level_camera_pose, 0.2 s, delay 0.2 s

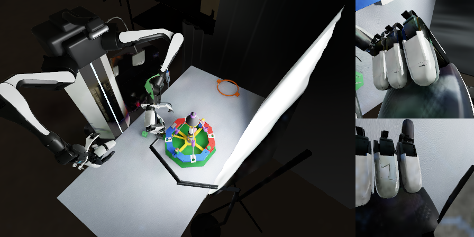R -335 898 398, 92 29 27, 29 -96 3, 90, tips 35 125 70, 36 9 77, 23 74 8, 39 72 -5, 53 72 -17. L -86 954 528, 18 98 -13, -29 -7 -95, 0, tips 32 -86 67, 30 -59 68, 20 -74 9, 32 -73 -5, 47 -73 -20. Camera 1024, 0 84 54, 100 0 0
R416725350592529527529404503090t500500500i500500500m500500500r500500500l500500500 L478739382518598487471493405000t500500500i500500500m500500500r500500500l500500500

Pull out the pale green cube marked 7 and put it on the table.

R416725350592529527529404503095 L478742382517598487471493405000
